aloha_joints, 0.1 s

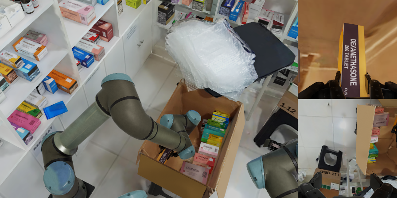R joints 44 -126 112 -96 -70 -41, 376 -395 1109, 47 1 -88, 1 100 2, 88. L joints 45 -44 97 -116 -95 -45, 432 54 563, -39 28 -88, 3 96 29, 43. Camera -234 -184 2047, 52 26 -81, 45 -89 0
[0.783, -0.762, 1.700, -2.033, -1.655, -0.788, 0.49, 0.766, -2.206, 1.947, -1.670, -1.219, -0.719, 1.00]

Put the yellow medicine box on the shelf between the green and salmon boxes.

[0.784, -0.904, 1.692, -1.919, -1.668, -0.771, 0.04, 0.766, -2.206, 1.947, -1.670, -1.219, -0.719, 1.00]
